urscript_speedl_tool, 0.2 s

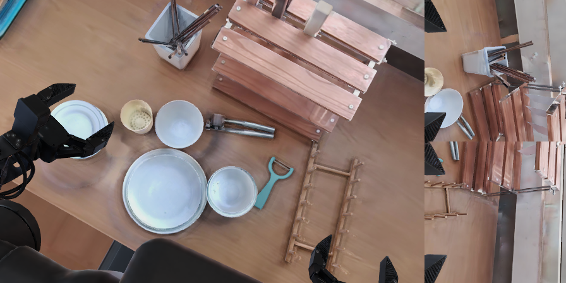R 272 1008 -31, 30 57 76, 93 -1 -36, 103. L -225 1021 238, 57 59 57, 72 -1 -70, 103. Camera 1275, 0 99 16, 100 0 0

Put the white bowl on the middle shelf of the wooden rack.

speedl(in_tool([0.000, 0.000, 0.000, 0.00, 0.00, 0.00]), a=5) # right
rq_move(0) # right
speedl(in_tool([-0.013, 0.034, 0.034, 0.10, 0.03, 0.00]), a=5) # left
rq_move(98) # left
